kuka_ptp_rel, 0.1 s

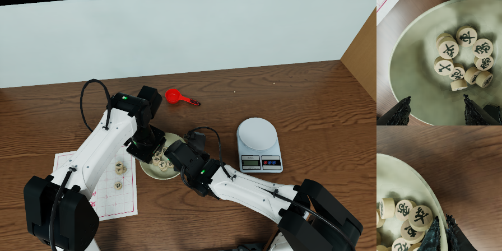R joints 46 92 50 -12 24 50, 322 -28 100, 66 8 -74, -14 -96 -24, 8. L joints -26 108 95 -79 7 -77, 307 81 153, -7 -9 -99, 78 -62 0, 38. Camera 23 -15 813, 50 -3 -87, -10 -99 -2

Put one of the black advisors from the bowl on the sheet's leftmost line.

R: GRIP(0.0)
L: PTP_REL {A1 -0.01, A2 -0.12, A3 -0.89, A4 1.40, A5 0.04, A6 -0.17}
L: GRIP(38.0)
